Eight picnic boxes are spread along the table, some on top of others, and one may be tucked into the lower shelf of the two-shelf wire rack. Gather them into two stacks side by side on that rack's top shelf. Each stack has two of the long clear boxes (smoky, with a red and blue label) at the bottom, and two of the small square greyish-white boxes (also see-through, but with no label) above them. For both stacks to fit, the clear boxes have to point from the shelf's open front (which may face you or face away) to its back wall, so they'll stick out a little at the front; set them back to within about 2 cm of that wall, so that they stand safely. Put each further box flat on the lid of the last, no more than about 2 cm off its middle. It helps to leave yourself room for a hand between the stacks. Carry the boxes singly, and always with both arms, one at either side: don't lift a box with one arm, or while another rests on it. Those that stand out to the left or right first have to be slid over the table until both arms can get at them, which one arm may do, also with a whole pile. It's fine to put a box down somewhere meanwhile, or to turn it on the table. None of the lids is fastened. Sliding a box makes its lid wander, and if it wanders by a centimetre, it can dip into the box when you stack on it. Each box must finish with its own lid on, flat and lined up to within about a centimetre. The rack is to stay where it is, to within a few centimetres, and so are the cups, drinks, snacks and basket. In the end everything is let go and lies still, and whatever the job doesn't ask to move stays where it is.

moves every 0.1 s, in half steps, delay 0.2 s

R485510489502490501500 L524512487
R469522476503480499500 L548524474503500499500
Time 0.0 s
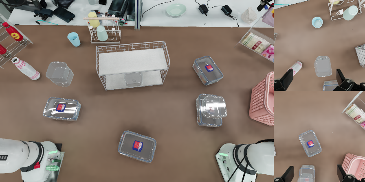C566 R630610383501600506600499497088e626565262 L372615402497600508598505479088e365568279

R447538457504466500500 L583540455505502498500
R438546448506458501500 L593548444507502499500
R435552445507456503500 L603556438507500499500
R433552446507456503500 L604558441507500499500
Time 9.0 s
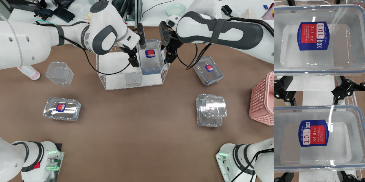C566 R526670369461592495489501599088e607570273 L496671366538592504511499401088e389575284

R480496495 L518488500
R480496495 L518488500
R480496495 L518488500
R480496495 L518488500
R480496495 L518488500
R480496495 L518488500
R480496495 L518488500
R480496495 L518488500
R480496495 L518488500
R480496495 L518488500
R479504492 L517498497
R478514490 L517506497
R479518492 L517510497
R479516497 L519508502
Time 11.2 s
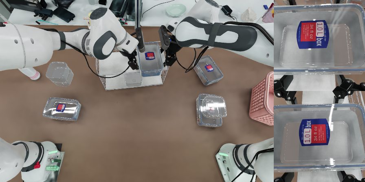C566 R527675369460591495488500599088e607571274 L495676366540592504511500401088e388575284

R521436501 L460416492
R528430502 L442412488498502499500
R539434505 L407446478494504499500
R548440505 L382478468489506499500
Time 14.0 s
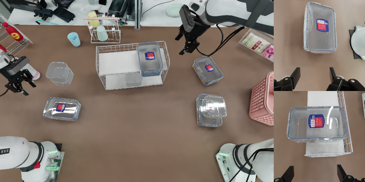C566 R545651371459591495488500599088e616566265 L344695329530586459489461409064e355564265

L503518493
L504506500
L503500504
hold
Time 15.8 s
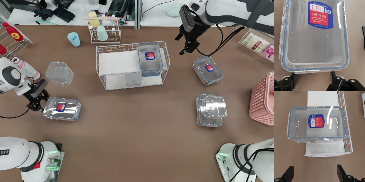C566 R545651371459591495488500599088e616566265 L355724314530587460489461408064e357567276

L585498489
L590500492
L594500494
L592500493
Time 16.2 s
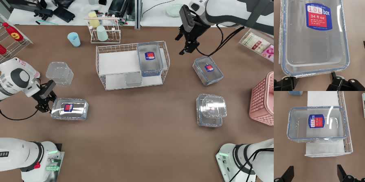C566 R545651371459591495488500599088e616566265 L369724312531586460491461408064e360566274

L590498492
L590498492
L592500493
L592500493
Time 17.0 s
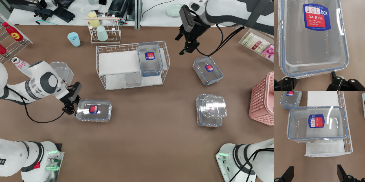C566 R545651371459591495488500599088e616566265 L407724309531587462491463408064e370566272

L584496514517528497495
L582496510518528495500
L581496503516528494500
L582498499514528493500
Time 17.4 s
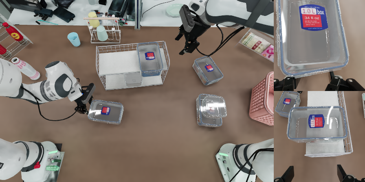C566 R545651371459591495488500599088e616566265 L425723311526591467474474407058e376567272

L582498495514528493500
L581498492516528494500
L578498486515528492500
L576498485513528491500
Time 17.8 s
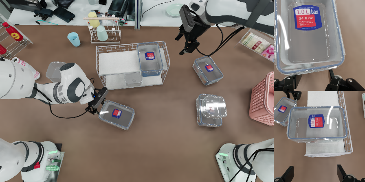C566 R545651371459591495488500599088e616566265 L442722310524593472453486413058e381568272

L563498484511522492500
L556498485510518494500
L537500487507514494500
L528500491504510495500
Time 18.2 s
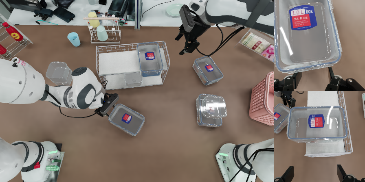C566 R545651371459591495488500599088e616566265 L456721306525594476437497422058e385569273

L500490509
L480478524
L468450529
L469430523
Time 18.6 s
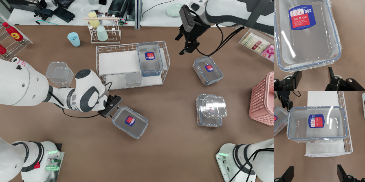C566 R545651371459591495488500599088e616566265 L459720306526594477433501426058e385569272

L480432515
L480448510
L488478507
L495492502
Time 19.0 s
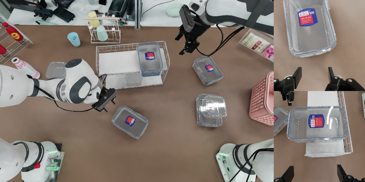C566 R545651371459591495488500599088e616566265 L454708311526594477433501426058e378565264

hold
hold
hold
hold
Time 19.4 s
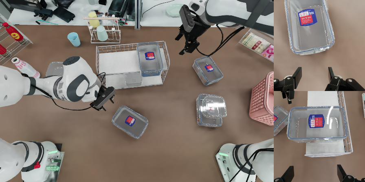C566 R545651371459591495488500599088e616566265 L453706311526594477433500426058e377564262

R486500482501494498500 L515498496500490500500
R473500467503486499500 L531496490500480500500
R457500442504476497500 L551492480503468499500
R453500431504470497500 L560492476503458499500
R445500421504466497500 L566490474503454499506
R441498419505464498500 L566488474503454499506
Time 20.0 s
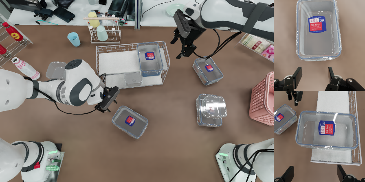C566 R538651363462592491475499597088e616565263 L461705309529594482447500415058e378564260

R442502417505464498500 L563490475504454500508
R440504416505464498500 L561492474504452500500
R440514421504464500500 L550492469504452500506
R442522422504466500500 L536492471504458502500
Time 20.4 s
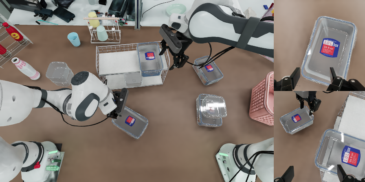C566 R525652346466593485451496587088e615565259 L474702303534594495480502402066e381565258

R468518456503480499500 L517494479504474502500
R470532461503482499500 L509494482502474501500
R485522480502488501500 L502496486502478501500
R466540455503482499500 L506494474504476502500
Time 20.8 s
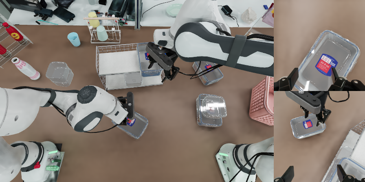C566 R515655332470593481434494574088e613565257 L482701298533594505506504400071e382565257

R479520474504488502500 L502494481502478501500
R473548467502486501500 L496490467502468501506
R472568467504484502500 L489488453502456501506
R467598458502482501500 L476486438505450503508
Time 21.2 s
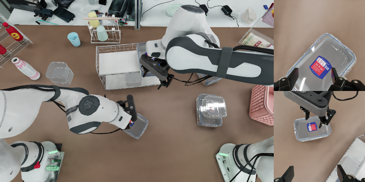C566 R510662325473594479426493567088e610565258 L483700293531594512523504403071e381565255

R468602465502488501500 L468486432505446503500
R483596481502492501500 L458486429505444503506
R482596482502492501500 L454486429505446503500
R481588480501494503500 L459490438505452504506
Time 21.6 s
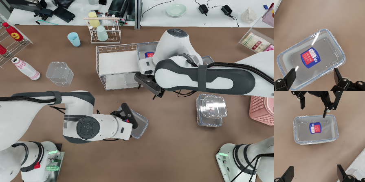C566 R505681318475594477419493558088e604568262 L479698281525594522553505415080e377563248

R482580482 L463500447501456503500
R486564487501498503500 L476526466501466503505
R486556487 L484546483501474503500
R487540490 L496554505499486502500
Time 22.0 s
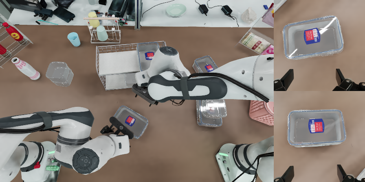C566 R501699315476594477417492555088e597572268 L471698269514594530578508438087e372563238

R490532493 L506546512
R495514496 L505522509
R496504498 L499506502
L500496500
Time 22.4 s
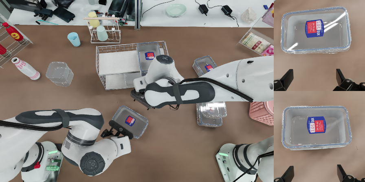C566 R499707313476594477417492555088e594574271 L470707268511595531583508445088e379564245

hold
L496500503
L496500503
L496500503
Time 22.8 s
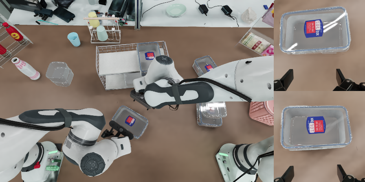C566 R499707313475594478417491555088e593575272 L471707268511594531583508445088e380564246

L496500503
L496500503
hold
hold
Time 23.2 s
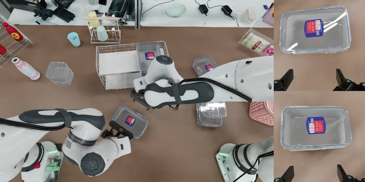C566 R499707313475594477417491555088e593575272 L470707268511594531583508445088e380564246

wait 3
R494524490 L505526509
R486550482 L507550519
R476576475 L517576526
R472582476 L520580532
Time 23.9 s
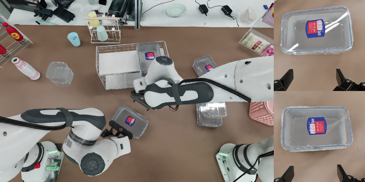C566 R499709311475594477417492554088e592576272 L470709270510594532583509445088e382565250

R474564481 L518564526
R479548488 L514548518
R485522490 L513520515
R486506487 L514508513
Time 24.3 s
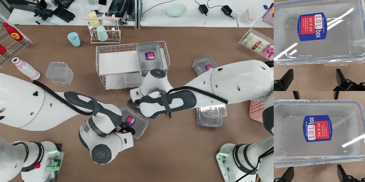C566 R494724306475594477416491554088e585582277 L472724275510595531583509445088e393572273

R487498485 L514500513
R489500486 L513502515
R490502489 L511504514
R486502482 L515502520
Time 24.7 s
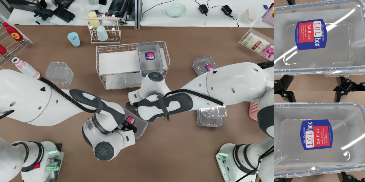C566 R492726304475594477417491555088e583583277 L474725278511594531583509445088e395574275

R486482482 L515478520
R486462482 L512458521
R488440488498504499500 L511434528504506497500
R487432490498508499500 L507424532504510495500
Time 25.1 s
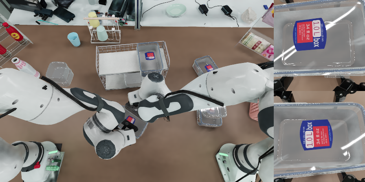C566 R492724304475594478417491555088e584582276 L474725278509595530583509445088e394574275

R486434496498514499500 L504424542504514497500
R487436500497516501500 L503426546502516496500
R485442499497516501500 L503432546502516496500
R484448497497514501500 L503438541502514496500
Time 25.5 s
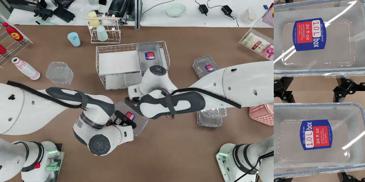C566 R492711307474595480421491561088e589577272 L473712282512595530579509439088e385567262

R483456494497512501500 L504444537501514498500
R483458494498512499500 L507444537501514498500
R483452499498514499500 L505440540502516496500
R481448498497516501500 L504436542501518494500
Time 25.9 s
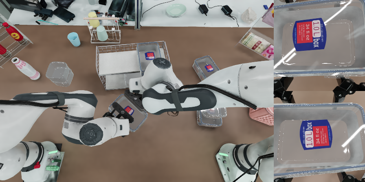C566 R492701310472594483428491569088e594573268 L471702288515595529572510431088e378564246

R479438501497518501500 L503428546501520494500
R480434504499520502500 L504424548500520496500
R479422508499522502500 L502414552500524496500
R478418509499524502500 L503408555500526496500
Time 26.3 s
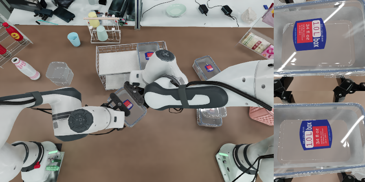C566 R492691315470594486437491578088e598571265 L468692295518595527563510423088e370563238

R475408519499528502500 L500398566500528496500
R473404525499530502500 L499394572500532496500
R469406543499532502500 L497396590500534496500
R464410556499532502500 L496404602500532496500
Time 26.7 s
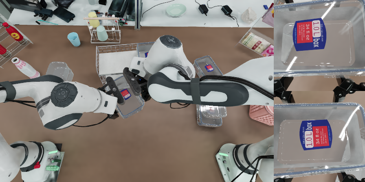C566 R492674321468594493454491588088e603568261 L464674306523595523546510412088e359563235

R457434581499528502500 L491426622500530496500
R454452596499526502500 L490444633500526496500
R449478611500520500500 L488472641500522496500
R449490613500516500500 L489486639501518498500
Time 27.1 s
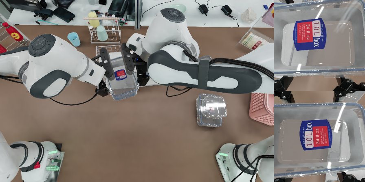C566 R489657336467594500475491596088e602569264 L459658328528595516526509404088e356563240

R451508603499514502500 L492506625501514498500
R454520593499512502500 L495520613501512498500
R464546552501508503500 L507546565499508497500
R472562522 L514564531
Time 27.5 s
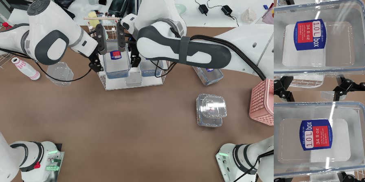C566 R483658359468595503486492599088e593577276 L452657355530595513514509401088e363562253

R479558497 L521558503
R478540496 L521540503
R478512496 L519514502
R478500496 L520502501
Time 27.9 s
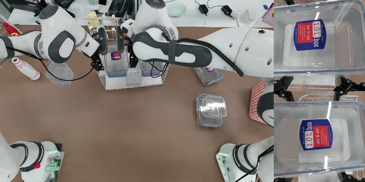C566 R482670365469595504489492599088e588582282 L451669361530595511511508401088e370563261

R478494496 L520494501
R478494496 L520494501
R478494496 L520494501
R478494494 L520494501
R478494494 L520496501
R478494494 L520496501
R478494494 L520496501
R478494494 L520496501
R478494494 L520496501
R478494494 L520496501
R478494494 L520496501
R477502491 L519504498
R477510489 L518512495
R476516491 L519516498
R476514495 L520516501
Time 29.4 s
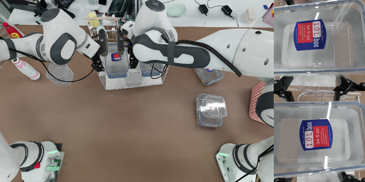C566 R482672364469595504489492599088e588583282 L451672361530595511511508401088e371564262

R478510496 L521512503
R478508496 L520510501
R486504496 L511504501
R495502497 L503500499
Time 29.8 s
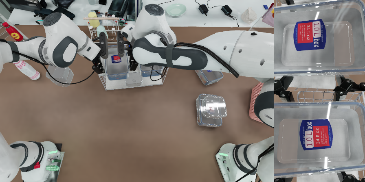C566 R481675364469595504489492599088e588583282 L451675361530595511511508401088e371564263

R504502497 L495500497
R512502499 L488500497
R520488501496500500500 L479490497496500500500
R523476502489500499500 L475478497491500500500
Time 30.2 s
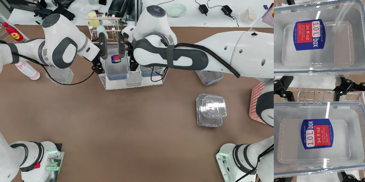C566 R482675364467594504489491599088e588583282 L450675360531594512511508401088e371564262

R515464501487500498500 L482466496487502498500
R508464502487500498500 L490464498487502498500
R495482497494500499500 L504482500491500500500
R487496500 L510496502
